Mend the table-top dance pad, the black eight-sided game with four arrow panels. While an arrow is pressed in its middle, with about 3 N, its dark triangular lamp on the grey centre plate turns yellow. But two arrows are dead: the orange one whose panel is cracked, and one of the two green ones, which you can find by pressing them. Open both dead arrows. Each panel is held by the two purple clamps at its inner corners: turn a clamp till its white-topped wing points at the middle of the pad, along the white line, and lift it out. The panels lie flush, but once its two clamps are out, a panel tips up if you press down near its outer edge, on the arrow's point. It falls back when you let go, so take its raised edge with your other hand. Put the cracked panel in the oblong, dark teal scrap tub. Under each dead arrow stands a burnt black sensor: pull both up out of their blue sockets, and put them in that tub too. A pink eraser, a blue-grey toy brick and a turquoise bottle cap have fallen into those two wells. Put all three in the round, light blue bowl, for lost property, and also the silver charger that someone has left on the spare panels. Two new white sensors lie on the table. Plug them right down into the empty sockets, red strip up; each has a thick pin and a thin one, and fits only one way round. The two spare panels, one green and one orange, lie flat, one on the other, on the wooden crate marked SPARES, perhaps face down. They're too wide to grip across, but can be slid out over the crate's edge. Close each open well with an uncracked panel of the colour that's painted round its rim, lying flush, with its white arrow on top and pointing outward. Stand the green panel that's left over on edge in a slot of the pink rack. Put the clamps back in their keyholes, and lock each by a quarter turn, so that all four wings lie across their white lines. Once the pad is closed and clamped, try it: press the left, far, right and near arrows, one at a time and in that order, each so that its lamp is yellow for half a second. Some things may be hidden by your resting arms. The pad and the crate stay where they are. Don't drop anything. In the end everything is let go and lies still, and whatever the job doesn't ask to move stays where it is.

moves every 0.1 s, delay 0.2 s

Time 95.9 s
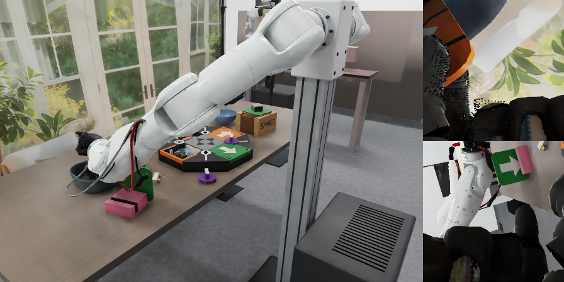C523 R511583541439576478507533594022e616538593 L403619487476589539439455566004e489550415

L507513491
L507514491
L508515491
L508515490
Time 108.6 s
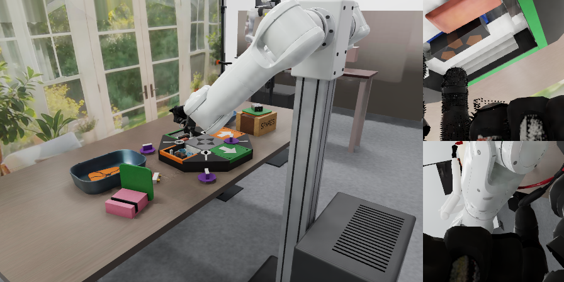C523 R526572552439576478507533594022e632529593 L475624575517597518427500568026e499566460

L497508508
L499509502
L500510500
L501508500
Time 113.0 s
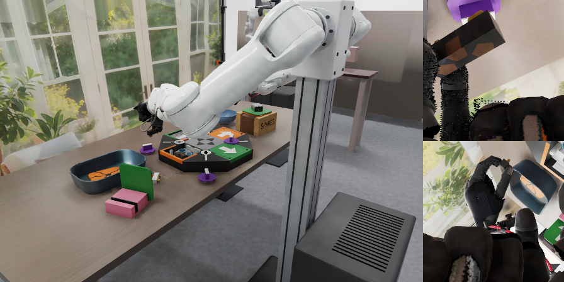C523 R506592558450585484575552542030e627540591 L446611543521595524425500566014e489558430

R494507499496505498500 L484501481e503500490
R491509502494509496500 L481502477501499499490e503500487
R489511500493510496500 L474504469501497499490
R493506498496505498500 L483502480
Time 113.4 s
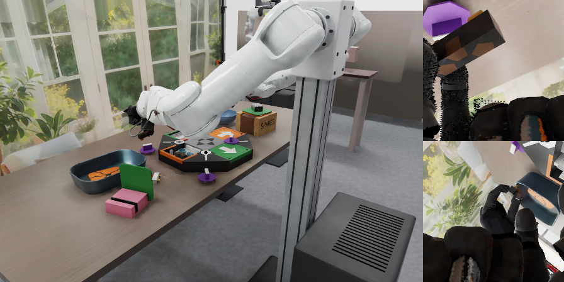C523 R503595559452586483581550529030e626543590 L439611534522594525424500565014e489556424

R494506499496505497500 L484503481
R491509502495509496500 L481503477502499499490
R489510501494510496500 L474505469501497499490
R493507499496505498500 L483504480
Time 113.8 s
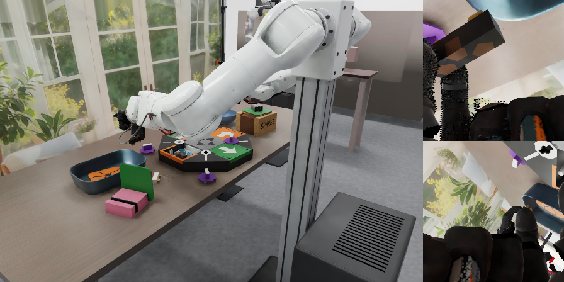C523 R500597559455587482586548519030e624545589 L433612526522594527424500564014e490555420

R492507500496506498500 L484506482
R490510502494510496500 L482509477502500499490
R490510499493509496500 L478511473
R488511500492511496500 L485520482
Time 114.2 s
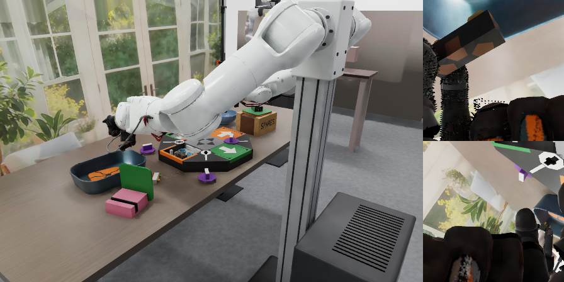C523 R496601561457588482590544503030e621549588 L425614516523593529423500563014e490554417

R485514502491514494500 L492527491
R483515500491514494500 L498531497
R482514500491515494500e483521486 L499530498
R483515501490515494500e482521485 L500517500
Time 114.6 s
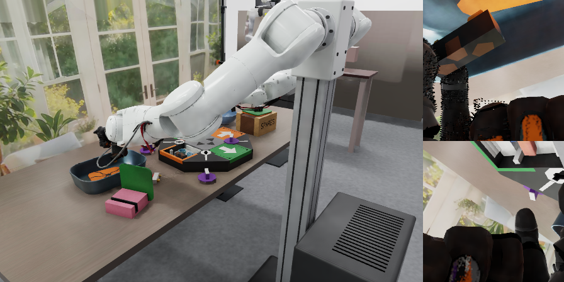C523 R491607562460589479591536481030e616554585 L420623510523593530422499563014e490555419

R483515500489515495500 L500505500
R483515501490515494500
R482515500490515494500
R488508498494508497500
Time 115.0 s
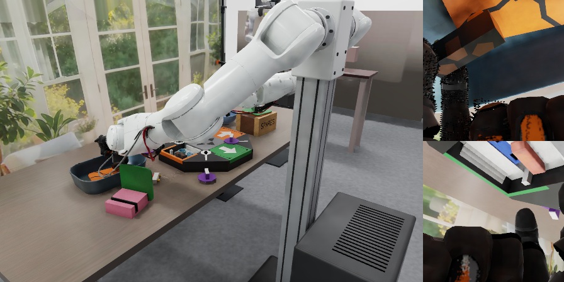C523 R485613564464590476587523456030e609561580 L420629509523593529422500562014e491557422

R489506498495507497500
R489508502494509496500
R488507501494509497500
R492503500497505499500
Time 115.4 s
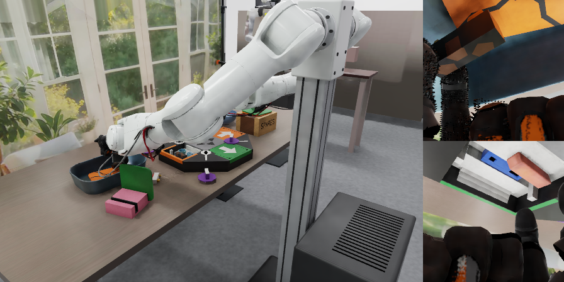C523 R481618565466590472580512442030e602565576 L420629509523593529422500562014e491557422

R493503500498504499500
R493504501497505498500
R493504500496505498500
R493503501497505498500
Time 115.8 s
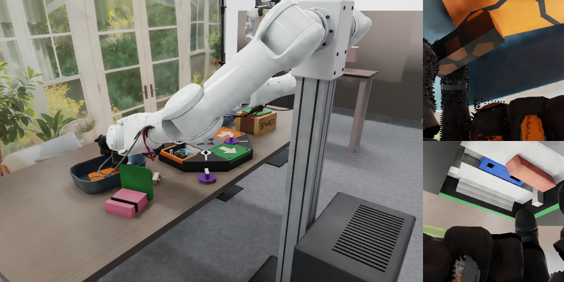C523 R478620565467590471575507435030e597566573 L420629510523593529422500562014e491557422

R493504501497505498500
R493503500497505499500
R495501500498503499500
R498500499
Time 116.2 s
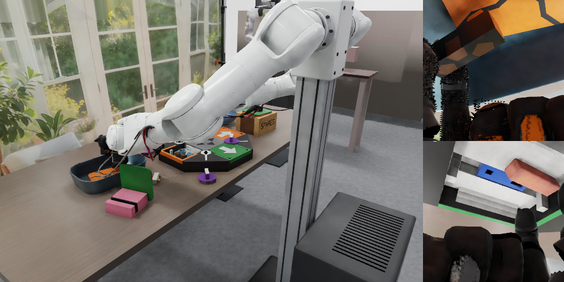C523 R476622566467589469570501429030e594567571 L420629510523593529422500562014e491557422

hold
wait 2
R491503502 L500500500500499500515
R483507504500501501500 L500500500500499500515
R483510504500502501500 L501500499500500499510
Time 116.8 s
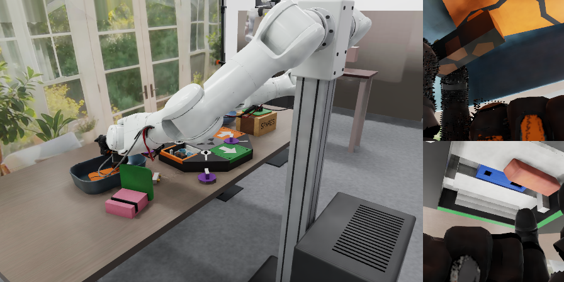C523 R475622566467589468569500428030e592567570 L420628510523593529422500562015e491557422

R487512502
R493512500 L500490499
R497510500 L499482498
R500509499 L499480499
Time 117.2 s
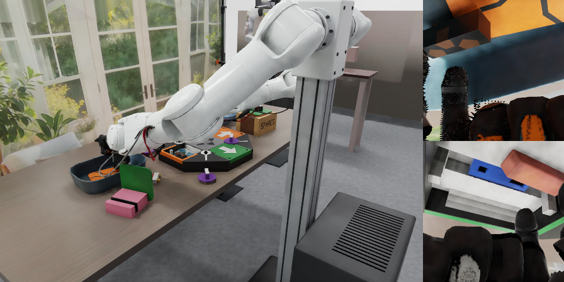C523 R469627567466589469568500427030e587568566 L420628510524593529422500562024e491557421

R501506499 L499488499
R500505499 L500490500
R500505499 L500490499
R500505499 L499489499
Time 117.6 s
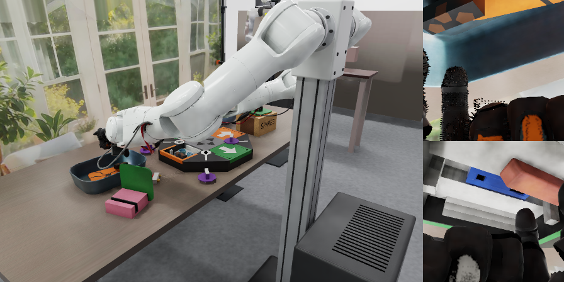C523 R469629568466589469568501427030e586568565 L420622510524593529422500562024e490555419

R500504499 L499491499
R500504499 L499492499
R501504498 L499492499
R501504498 L499492499
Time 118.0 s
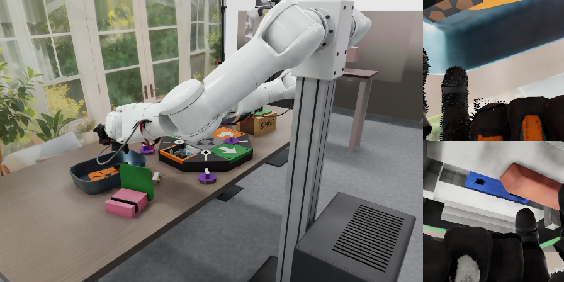C523 R469630568466589469568501427030e586569564 L420618510524593529422500562024e490554417

R500504499 L499493499
R500503499 L499496499
R501502499 L499498499
hold
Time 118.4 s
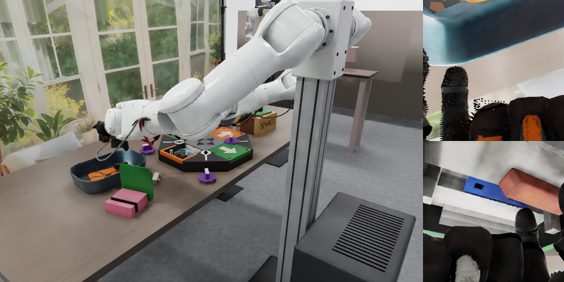C523 R469631568466589469568501427030e586569564 L420616510524593529422500562024e490553416

hold
hold
R500500499500500500469
R500500499500500500469
R500500499500500500489
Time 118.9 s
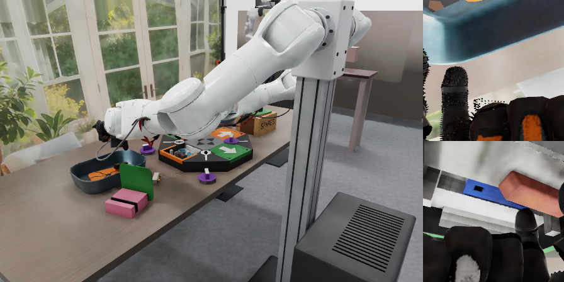C523 R469632567466589469568500427022e586569564 L420615510524593529422500562024e490553416

R500500499500500500489
R500500499500500500489
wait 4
R500491500 L510498504502505504500
R500481500 L520496509504510507500
R501470505501500500490 L527497511505513507500
R503464509501501499490 L529498511505513507500
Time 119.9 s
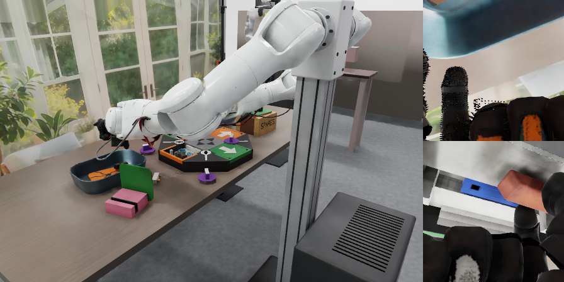C523 R469630566467589469568500427015e586569565 L422614511521593531424495565024e490552415

R502473509 L519500506502509504500
R507480517501502498490 L517501506502508503500
R515483525501503494490 L518498507503509505500
R516480530502504494490 L521499508503509505500
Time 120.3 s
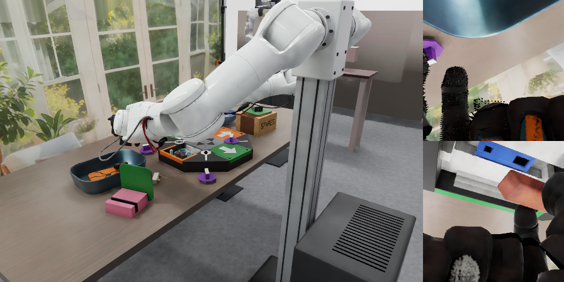C523 R470619568468590469567498426015e588565570 L431612515518593533436485576024e492552412

R517484531501504495490 L521501508503509505500
R519490532501503494490 L521501508504510506500
R521492535501504494490 L521501508504510505500
R520492535502504495490 L521503508503510505500
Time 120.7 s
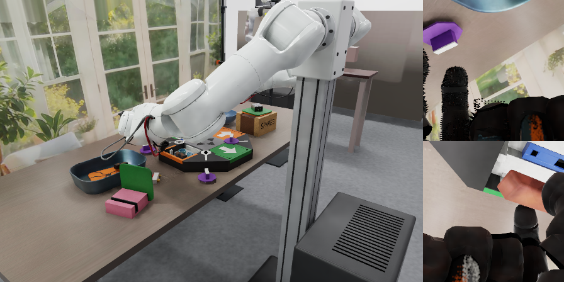C523 R478614578475592471563492423015e591561576 L438611518514592536448476582024e492552411

R521495535501504494490 L522503508503510505500
R521496534501504494490 L522503509504510505500
R521496535501504495490 L522504509504510505500
R521497535501504495490 L521506509503510505500
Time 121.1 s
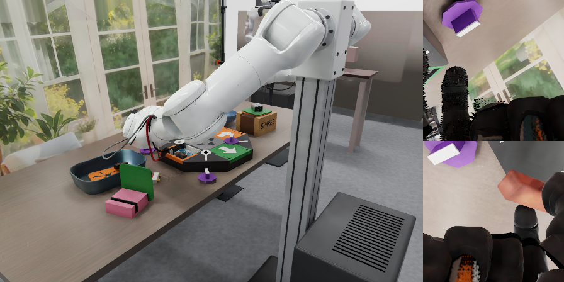C523 R486613590483595472558487420015e595556581 L445611522511591539463468587024e492553412

R522498536501504494490 L520506508503510505500
R522498536501504494490 L520506509504509505500
R522497536501504494490 L520507509503509505500
R522497535501504494490 L521508509503510505500
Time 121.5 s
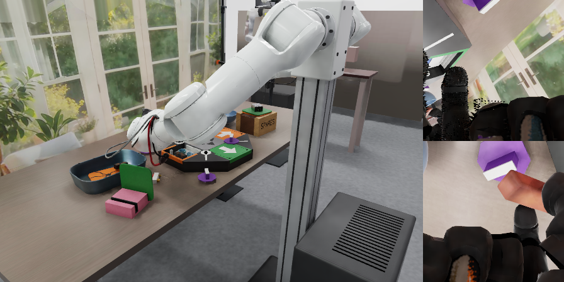C523 R494612603489596474554483417015e599553585 L453612525509590542478460589024e493555414

R522498535501504495490e507495504 L520508509504510505500
R522499535501504495490e506496503 L519508509504509505500
R523501534501505494490 L520508508503509505500
R523503534501504494490 L519508508503509505500
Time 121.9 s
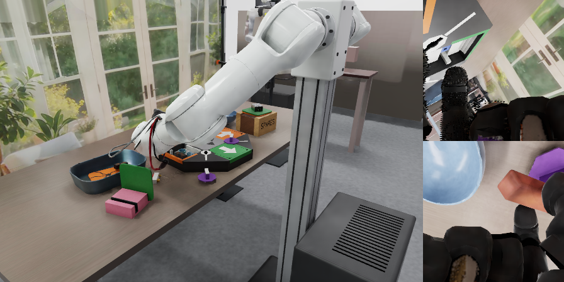C523 R502612615496597475548480415015e601550587 L461615529508589546494454589024e493557417

R522503535501504494490 L517507508503509505500
R523504534501505494490 L517507508503508504500
R520511531501504494490 L510504505502505502500
R518517528501503495490 L504503501
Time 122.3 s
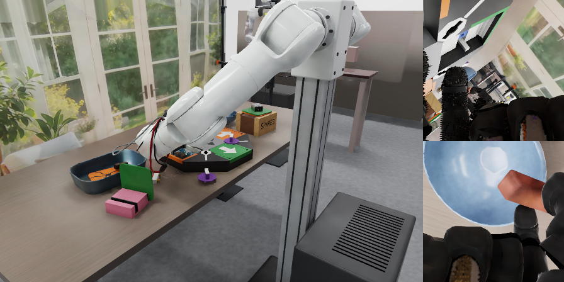C523 R511614628503597476542476412015e602548588 L468617532507587549509450586024e493559421

R514517521500503496490
R508518512 L502501500
R503518506 L503501500
R502519502 L503501500
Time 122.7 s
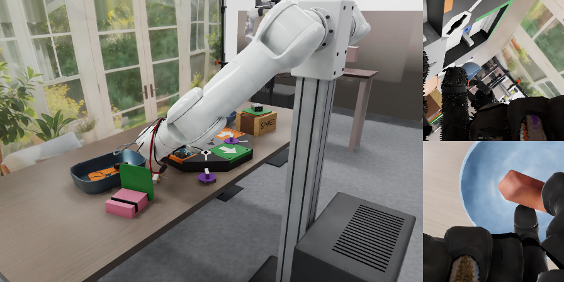C523 R518620637509597476537475411015e600548588 L469618533507586550512450586024e493559422

R502514501 L502502500
R502511500 L502502500
R501510501 L502502500
R501510500 L502501500
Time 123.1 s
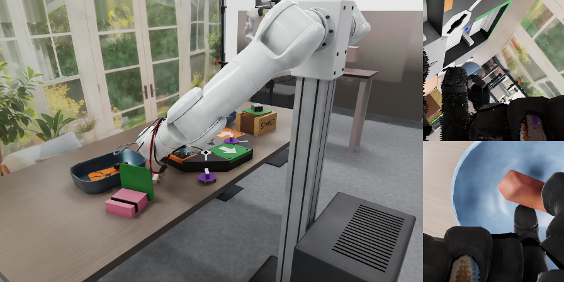C523 R518626638509597476536475410015e599550587 L470618533507586550512450586024e493559422

R501509500 L502501500
R501508500 L502501500
R501508500 L502501500
R500507500 L502501500
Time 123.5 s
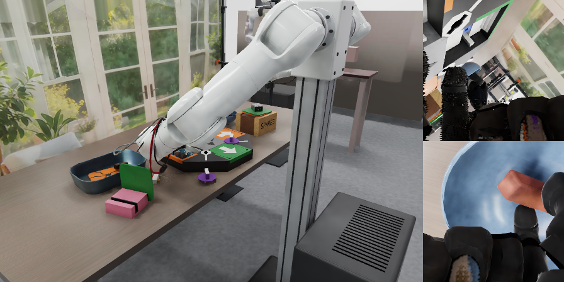C523 R518630638509597476536475410015e597551586 L470618533507586550512450586024e493559422

R501504500 L502501500
R501502501
hold
hold
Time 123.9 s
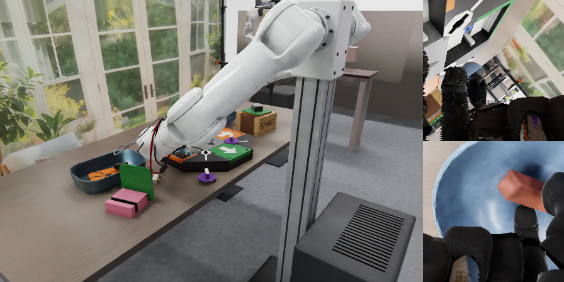C523 R518631638509597476536474410015e597552585 L470618533507586550512450586024e493559422

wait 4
R500500500500500499515 L501503510
R500500500500500499515 L502506520
R499499500500500500510 L503508524
L501510523
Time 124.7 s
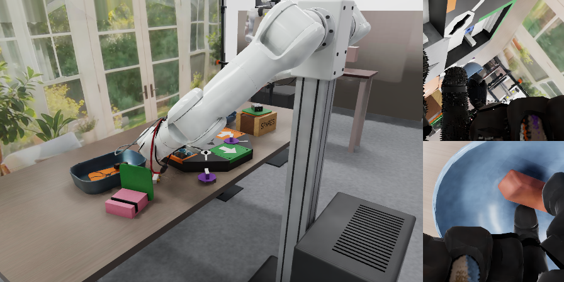C523 R518632638509597476536474411019e596552585 L471619535508586550512450585024e493560425

R500486501 L500512513
R500473501 L499513504
R499464503 L498515500
R499465503 L499514500
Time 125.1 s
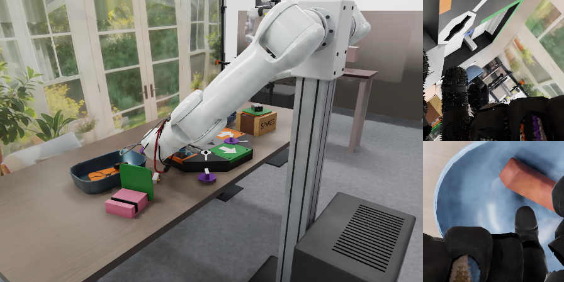C523 R518629638510596475536473411024e597551586 L471623542508586550513449585024e493563433

R499478503 L499508500
R500490503 L499503500
R501497502
R501498502 L500500505
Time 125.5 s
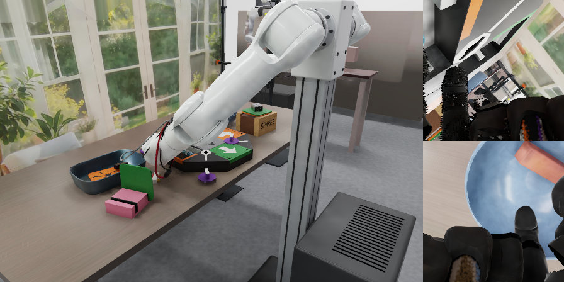C523 R518619638510597476537474411024e600548588 L471628542508586550512450586024e494565436

R501498501 L500500508
R501498501 L501499510
R501499501 L500499510
L501500511
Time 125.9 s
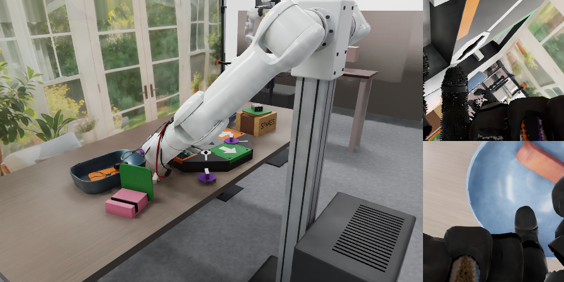C523 R518619638510597476537474411024e600547588 L472628544508586550512449585024e495565438

R501499501 L501500510
R501499501 L500500506
R501499501 L499500502
L499495500
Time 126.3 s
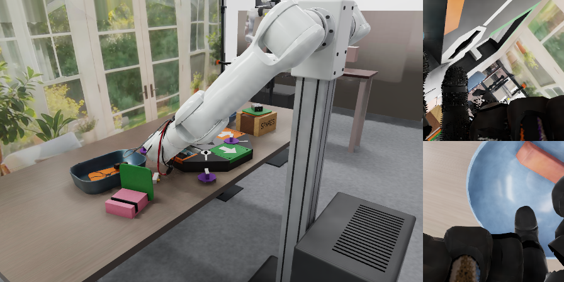C523 R518619638510597476536474411024e600547588 L472628548508586550512449585024e495565441

L499491499
L498490499
L498494499
L498494500
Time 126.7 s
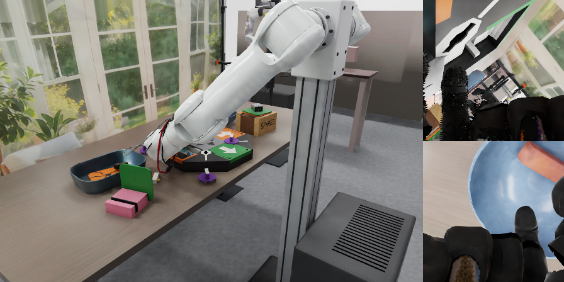C523 R518619638509597476536474411024e601547589 L472626548508586550513450586024e494565440

L498492499
L498491499
L498491499
L498495500
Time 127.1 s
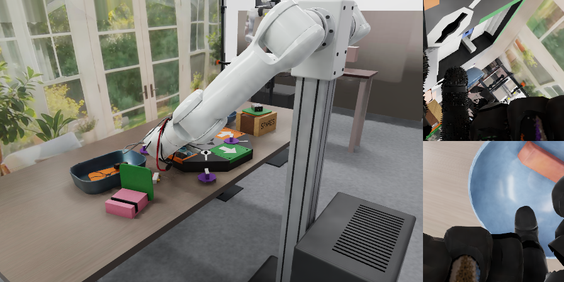C523 R518619638509597476536474410024e601547589 L472624548508586550513450586024e494564438

L498498500
L498499500
L498499500
L498499500
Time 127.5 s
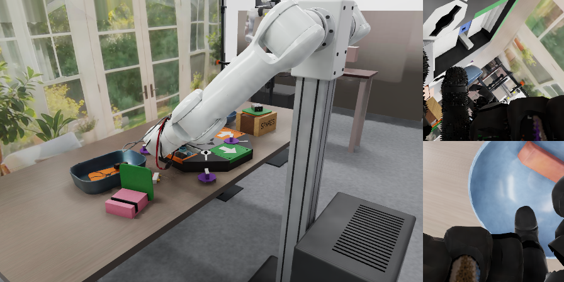C523 R518619638509597476536474410024e601547589 L472622548508586550513450585024e493564437

L498499500
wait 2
L499496495495503500500
L499493490491507500500
L498494488489510500500
L498499486487511500500
L497500485487511500500
L496500485487511500500
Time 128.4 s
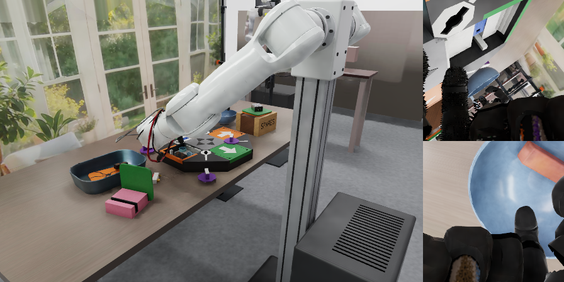C523 R518619638509597476536474410024e601547589 L472621544513592536521462590024e489559436

L497501486487511500500
L498501487487511499500
L498501488488510499500
L497501491490508500500
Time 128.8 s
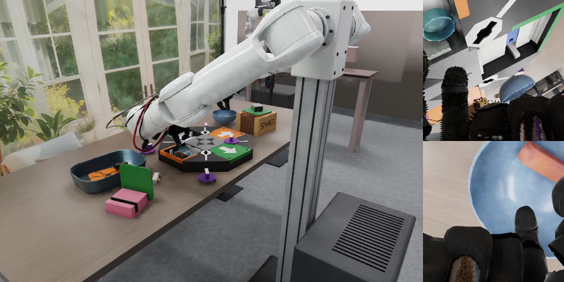C523 R518619638509597476536474410024e601547589 L471621538518597517534477591024e486554440

L498501493492507500500
L500501496496504500500
L500501496496503500500
L501502493494505500500
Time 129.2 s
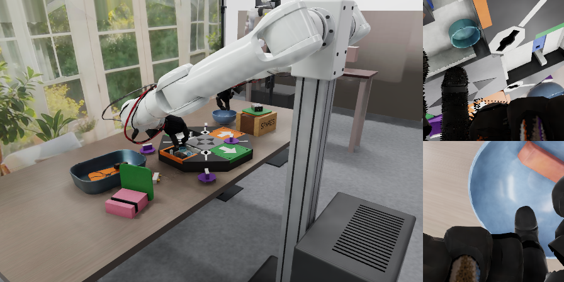C523 R518619638509597476536474410024e601547589 L470622533520598500545491589024e483549448

L500501494494506500500
L499501494494506500500
L499501496495504500500
hold
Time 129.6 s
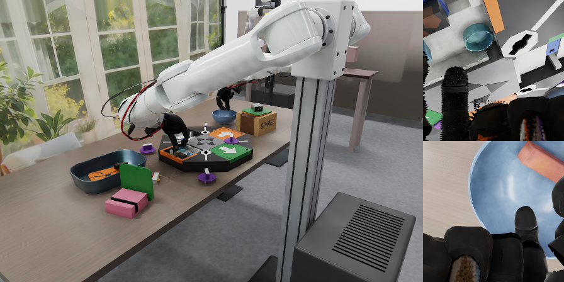C523 R518619638509597476536474410024e601547589 L470622530521597491551498586024e483547451

hold
L502501499
L502500500
hold
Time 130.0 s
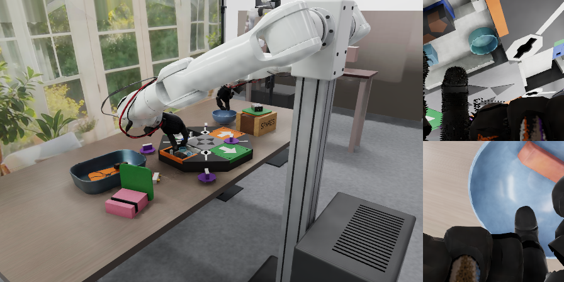C523 R518619638509597476536474410024e601547589 L469622530520597487553500585024e483547454

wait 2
L500508500
L499515500
L499514500
L500512499
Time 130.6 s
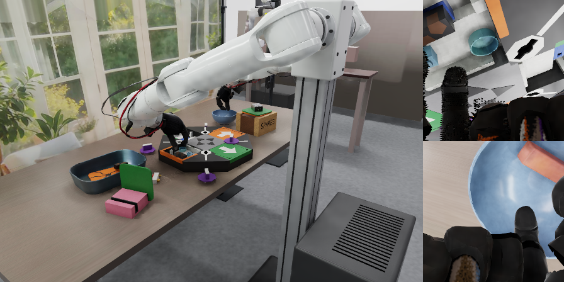C523 R518619638509597476536474410024e601547589 L469624530520597487553500585024e484547456

L500510500
L501510499
L501507500
L501507499
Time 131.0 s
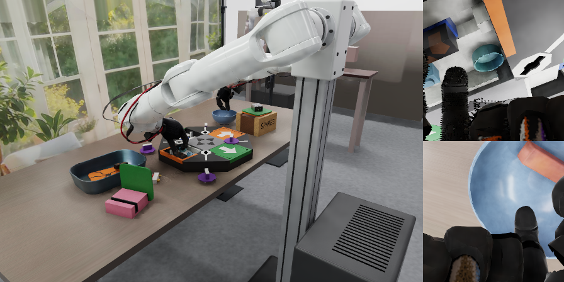C523 R518619638509597476536474410024e601547589 L469628530520597487553500585024e486549461

L501507500
L501509499
L501507499
L500505499
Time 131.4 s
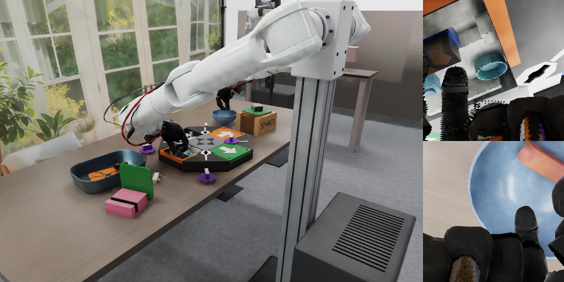C523 R518619638509597476536474410024e601547589 L469630530520597487553500585024e488550464

L500502500
hold
hold
hold
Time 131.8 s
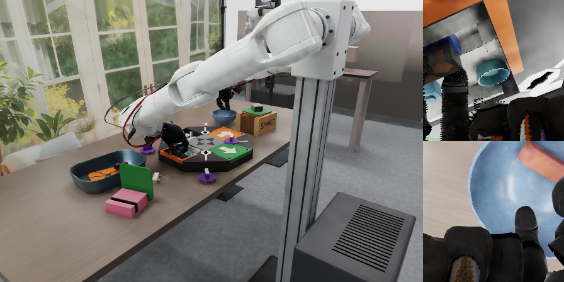C523 R518619638509597476536474410024e601547589 L469632530520597487553500585024e490551468

L501501500500500500474
L501500500500500500474
L500500499500500500488
L500500499500500500488
